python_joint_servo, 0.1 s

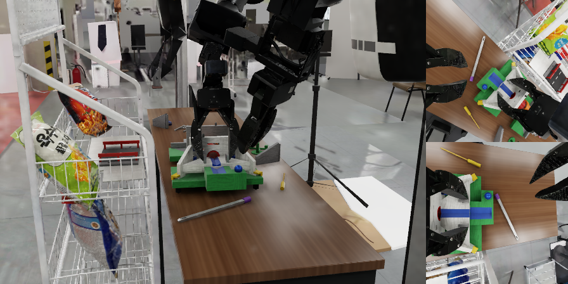R joints 90 -162 -70 -82 -65 42 23, 475 42 90, 4 40 -92, 99 -10 0, 60. L joints -100 62 -110 -112 89 51 -2, 438 183 162, 21 -36 -91, -78 -62 7, 26. Camera 698 1046 438, -20 -94 -29, -98 21 0
right.servo_j([1.579, -2.825, -1.219, -1.426, -1.134, 0.731, 0.408])
right.gripper.move(0.060)
left.servo_j([-1.740, 1.074, -1.914, -1.957, 1.550, 0.882, -0.043])
left.gripper.move(0.026)

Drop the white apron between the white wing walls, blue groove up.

right.servo_j([1.590, -2.833, -1.216, -1.411, -1.127, 0.721, 0.409])
right.gripper.move(0.040)
